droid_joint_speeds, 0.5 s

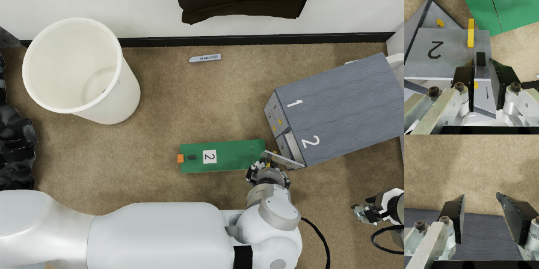R joints -9 18 -67 108 -85 48 -28, 273 -328 189, 0 0 -100, -42 91 0, 40. L joints 19 -79 66 -92 85 -11 69, 371 -113 181, 48 -17 -86, 33 94 0, 19. Camera 306 1 860, 19 8 -98, 3 -100 -7

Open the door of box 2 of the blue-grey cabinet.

[0.00, 0.00, 0.00, 0.00, 0.00, 0.00, 0.00, 0.60, -0.04, 0.12, -0.28, -0.11, -0.39, -0.07, -0.17, 0.80]
